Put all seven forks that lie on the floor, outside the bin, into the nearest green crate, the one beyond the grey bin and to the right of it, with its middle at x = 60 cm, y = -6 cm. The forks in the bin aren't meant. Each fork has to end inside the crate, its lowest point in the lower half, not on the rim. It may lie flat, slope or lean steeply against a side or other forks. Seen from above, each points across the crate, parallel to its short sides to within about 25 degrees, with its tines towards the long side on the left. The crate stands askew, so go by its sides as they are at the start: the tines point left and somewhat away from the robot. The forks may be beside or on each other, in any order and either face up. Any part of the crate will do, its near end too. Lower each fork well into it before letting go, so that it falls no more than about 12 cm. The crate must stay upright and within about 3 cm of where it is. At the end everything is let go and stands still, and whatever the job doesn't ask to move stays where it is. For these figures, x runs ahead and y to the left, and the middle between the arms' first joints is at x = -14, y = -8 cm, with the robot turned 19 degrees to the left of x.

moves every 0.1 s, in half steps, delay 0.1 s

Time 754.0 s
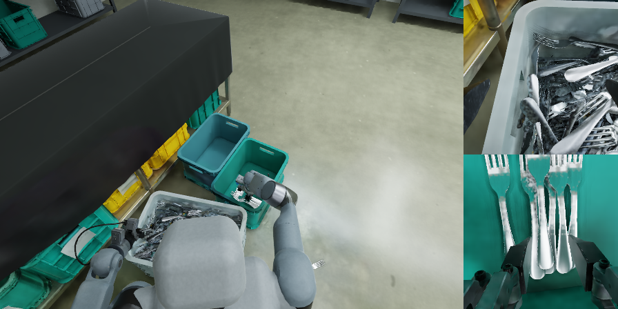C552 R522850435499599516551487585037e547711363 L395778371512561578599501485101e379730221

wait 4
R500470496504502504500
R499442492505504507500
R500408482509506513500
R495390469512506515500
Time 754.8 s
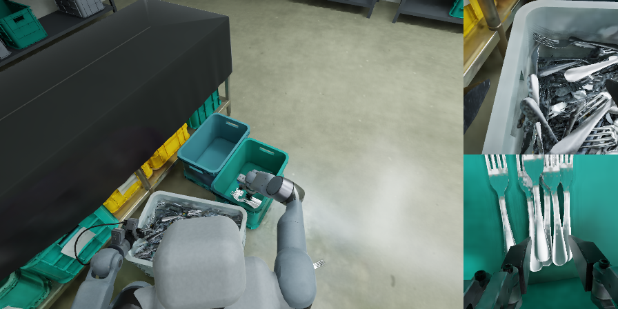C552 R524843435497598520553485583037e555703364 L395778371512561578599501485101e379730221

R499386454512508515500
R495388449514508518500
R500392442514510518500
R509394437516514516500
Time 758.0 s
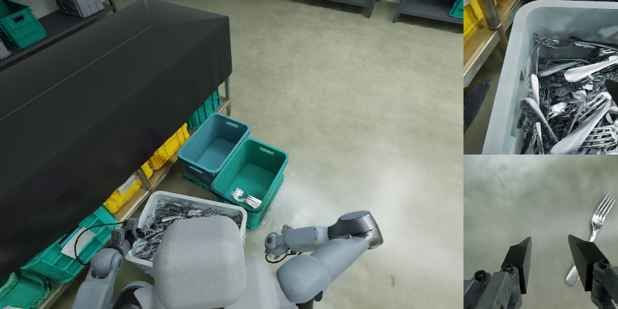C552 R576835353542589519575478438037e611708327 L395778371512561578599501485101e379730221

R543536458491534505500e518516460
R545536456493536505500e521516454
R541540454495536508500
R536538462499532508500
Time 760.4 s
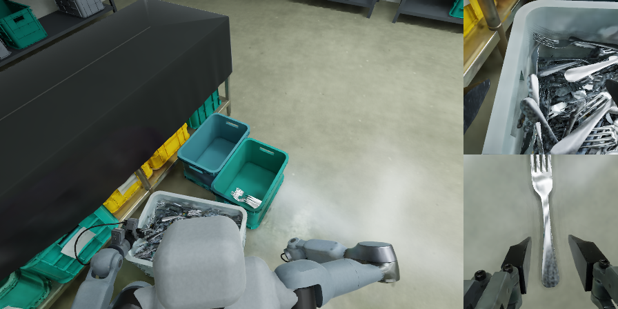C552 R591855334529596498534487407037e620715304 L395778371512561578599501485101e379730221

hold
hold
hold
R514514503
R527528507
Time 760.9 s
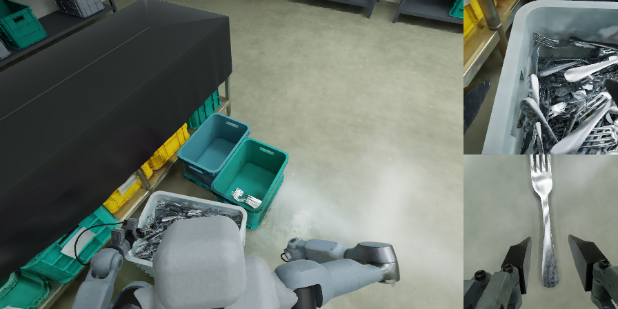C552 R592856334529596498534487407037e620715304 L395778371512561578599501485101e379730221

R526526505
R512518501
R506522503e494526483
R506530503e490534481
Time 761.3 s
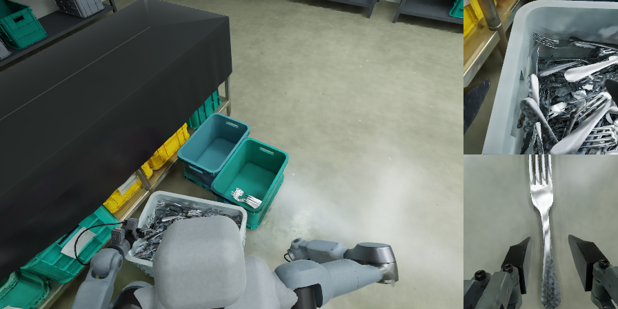C552 R596860335530596498535487407037e619717303 L395778371512561578599501485101e379730221

R504528498
R502520498
R500510502500500500463
R498504502500500500463
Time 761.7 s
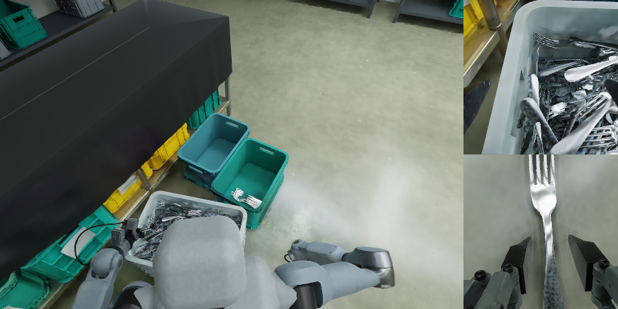C552 R597864335530596497534487407032e618721301 L395778371512561578599501485101e379730221

R496502502500500500474
R496502500500500500492
R496502500500500500492
R496502502500500500492
R496482502
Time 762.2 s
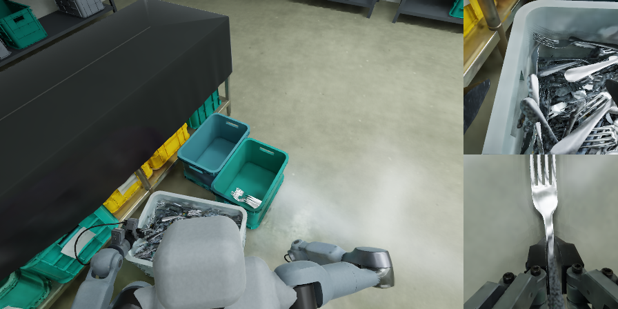C552 R597864335530595497534487407008e618721301 L395778371512561578599501485101e379730221

R498462500
R490430515500492498492e520468482
R479410528500482496492e518466484
R465432530502484500492
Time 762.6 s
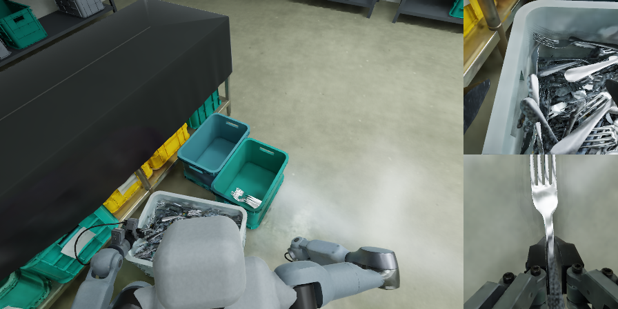C552 R597855336532595498538485409008e620717300 L395778371512561578599501485101e379730221

R469460525502488502492
R482482514502492500492
R495492506
hold
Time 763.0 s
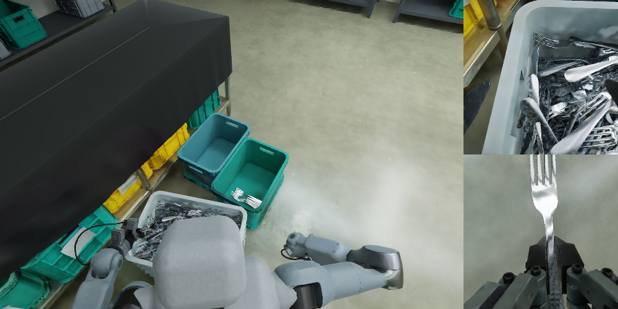C552 R593847340532595501545486412008e621714300 L395778371512561578599501485101e379730221

hold
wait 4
R486480519502492500492
R472460535504484498492
R450440557506476499492
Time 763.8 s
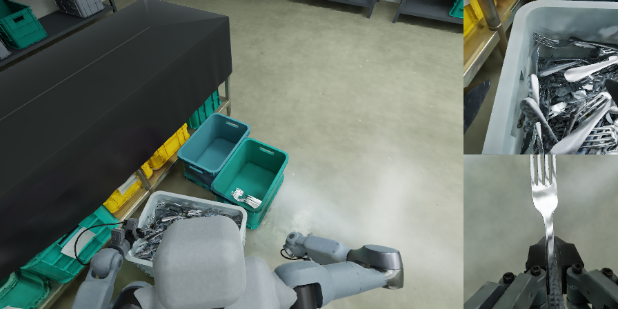C552 R591845342533594503548486413008e621714300 L395778371512561578599501485101e379730221

R437432568506470501492
R427428577508468501492
R426430577508468501492
R424430574508468503492
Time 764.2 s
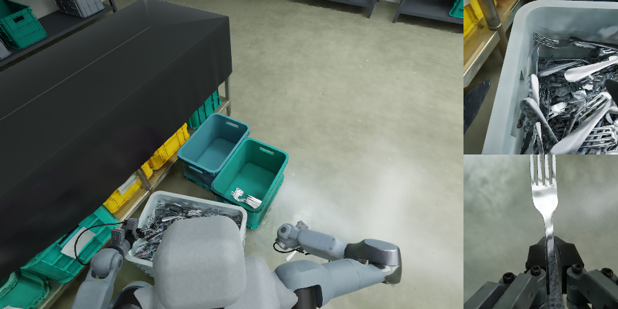C552 R581831356533593514565489425008e620713304 L395778371512561578599501485101e379730221

R430428575510470501492
R430424575512468501492
R428424573510468501492
R430422571510468501492
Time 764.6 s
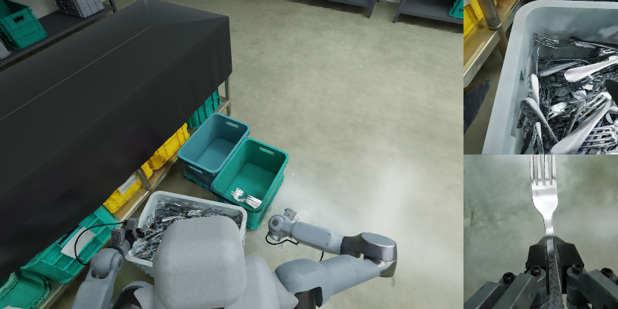C552 R568816370528592527580492441008e619713309 L395778371512561578599501485101e379730221

R430420573512466501492
R432420571512464499492
R430420571512464499492
R428424573512464499492
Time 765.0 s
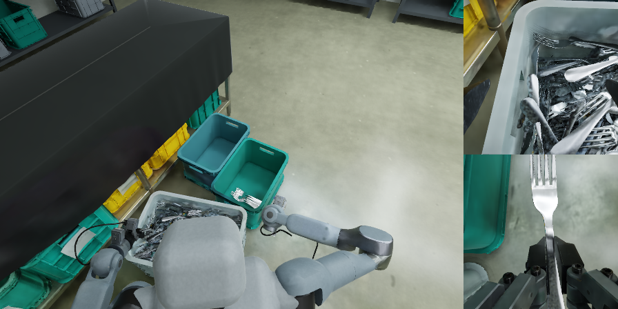C552 R554801384521590539592495462008e617712315 L395778371512561578599501485101e379730221

R428428575514462497492
R435446563512468497492
R444460552508474497492
R448472551507474495492
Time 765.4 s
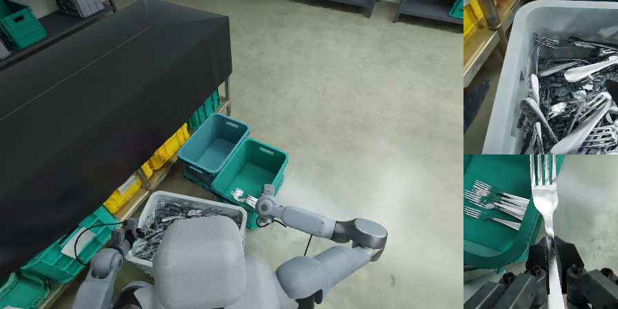C552 R541788397511586550599495486008e613712321 L395778371512561578599501485101e379730221

R452476553509474495492
R450486551509474495492
R450490551507472493492
R450500551507470493492
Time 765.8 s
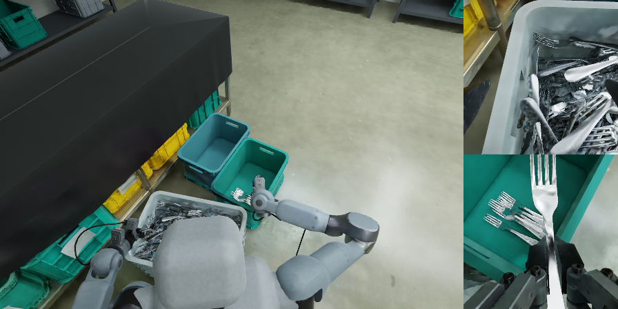C552 R531784408504582557599491506008e609713327 L395778371512561578599501485101e379730221

R452506555509472493492
R457522550507470491492
R457530550505468490492e476484536
R467544545505470488492e480478536
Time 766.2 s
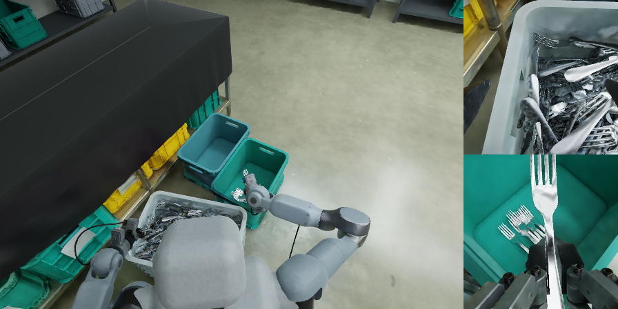C552 R520786419494578562595485528008e604714333 L395778371512561578599501485101e379730221

R475550544505470488492
R481564530499470490492
R489568529499474490492
R493570523497476490492e477482532
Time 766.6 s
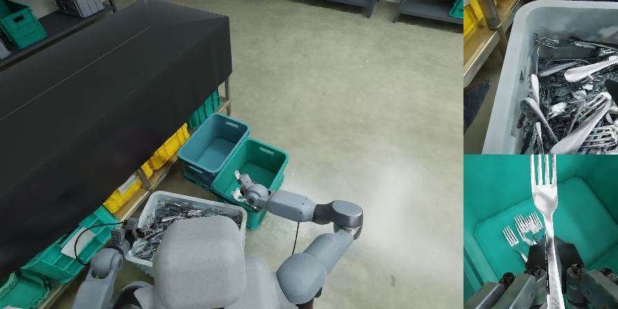C552 R514796426485577562585478548008e601711338 L395778371512561578599501485101e379730221

R496574518493478491492e474478535
R504570521491480491492
R506572519489482493492
R506572515487484493492
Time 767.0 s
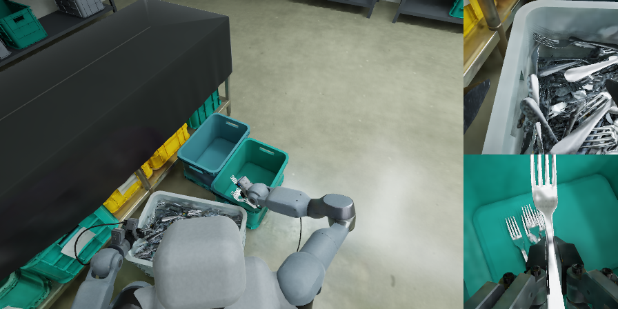C552 R512810429479581554574477563008e595709344 L395778371512561578599501485101e379730221

R509572513485484492492
R509572511483486492492e452490539
R513572511483488490492e443490542
R511570513483488490492
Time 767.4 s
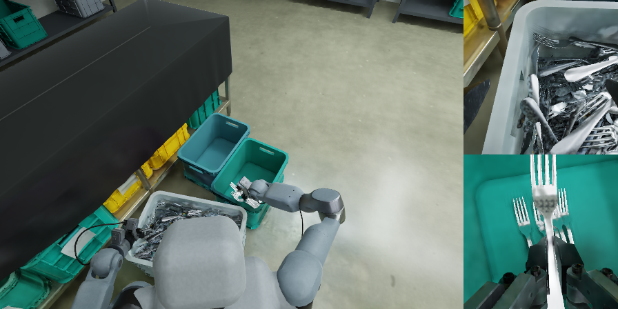C552 R512825430477588541565483574008e587709350 L395778371512561578599501485101e379730221

R513572513481490490492
R513568513481492488492
R511560511485494488492
R509548509489496491492
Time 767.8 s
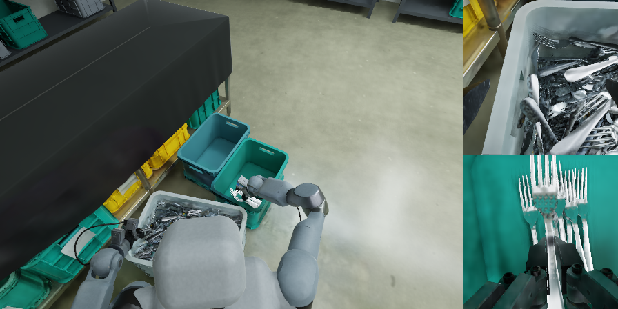C552 R512839431480594527557489581008e573711357 L395778371512561578599501485101e379730221

R509540507491498491492e440508518
R507532507493498491492e444504516
R505522509495498493492
R505516509496500496492
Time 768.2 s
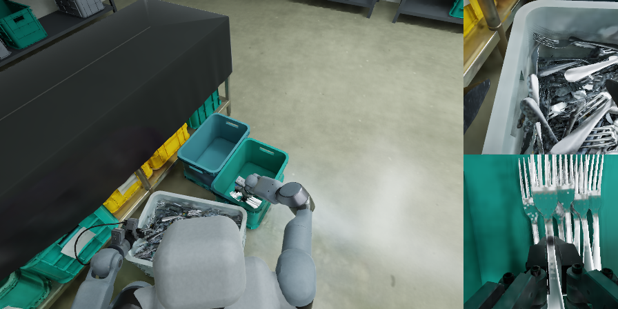C552 R513846432484597520554492584008e562714360 L395778371512561578599501485101e379730221

R506518505496500496492
R502518500494498495492
R502518502496498496492
R502510504
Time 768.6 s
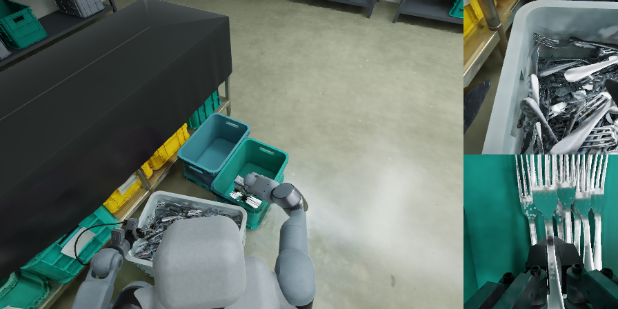C552 R513849432486598517553493584008e556716360 L395778371512561578599501485101e379730221

R502510500498500498530
R498510500496500498530
R498508500498500498525e479500504
R500504500500500498508e490496503
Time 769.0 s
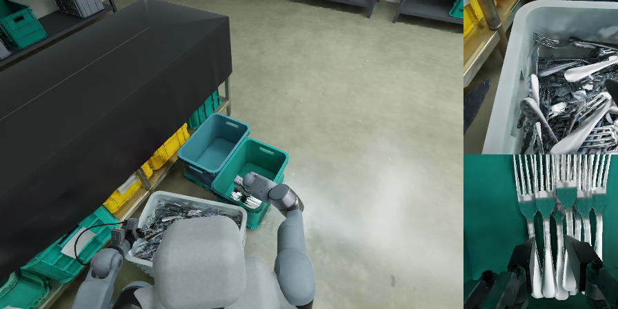C552 R513851432487598515553494585033e553718360 L395778371512561578599501485101e379730221

R504500502
hold
hold
hold
hold
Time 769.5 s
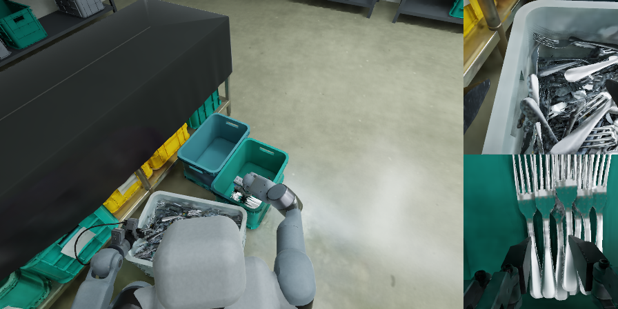C552 R513851433488598515553493585037e552717360 L395778371512561578599501485101e379730221

hold
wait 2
R502472498500500504500
R504444496501498508500
R506408499505498511500
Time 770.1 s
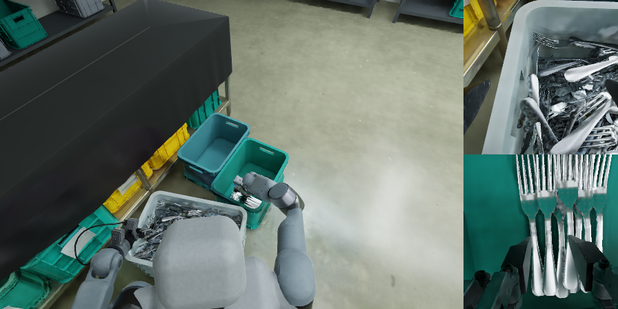C552 R514848432487598515553494585037e555714361 L395778371512561578599501485101e379730221

R501390494505498511500
R491380491507498511500
R491380491509500509500
R491382487509500509500
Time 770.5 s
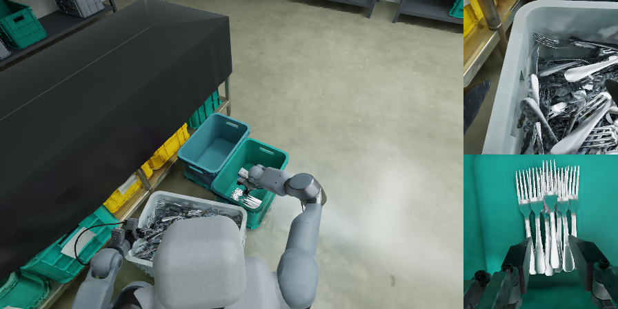C552 R516826433482596521553492584037e572698360 L395778371512561578599501485101e379730221

R491382487511500509500e561418478
R491384487509500507500e548418479
R495388487508500503500
R497418490
